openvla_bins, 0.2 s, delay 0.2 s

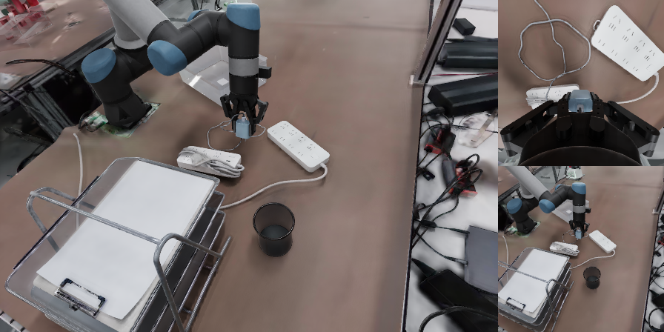R -15 -108 768, -1 83 56, 90 25 -35, 39. Camera 624, -11 -64 -76

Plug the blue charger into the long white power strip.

161 131 132 147 160 146 0
